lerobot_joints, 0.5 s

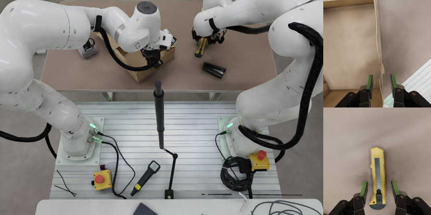R joints 2 -1 22 -142 0 142 44, 429 -222 21, -1 0 -100, -31 -95 0, 46. L joints -34 -11 -20 -143 -4 132 1, 265 44 75, -1 0 -100, -76 -66 1, 38. Camera -297 -8 945, 37 1 -93, 0 -100 -1
{"right_j1.pos": 1.9, "right_j2.pos": -0.9, "right_j3.pos": 21.7, "right_j4.pos": -142.1, "right_j5.pos": 0.5, "right_j6.pos": 141.5, "right_j7.pos": 43.6, "right_grip.pos": 57, "left_j1.pos": -33.7, "left_j2.pos": -11.2, "left_j3.pos": -20.0, "left_j4.pos": -142.7, "left_j5.pos": -4.3, "left_j6.pos": 132.5, "left_j7.pos": 1.5, "left_grip.pos": 47}

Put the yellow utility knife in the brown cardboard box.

{"right_j1.pos": 1.9, "right_j2.pos": -0.3, "right_j3.pos": 21.8, "right_j4.pos": -142.3, "right_j5.pos": -0.3, "right_j6.pos": 142.7, "right_j7.pos": 44.5, "right_grip.pos": 0, "left_j1.pos": -33.3, "left_j2.pos": -10.4, "left_j3.pos": -20.4, "left_j4.pos": -142.8, "left_j5.pos": -3.4, "left_j6.pos": 133.4, "left_j7.pos": 0.6, "left_grip.pos": 0}
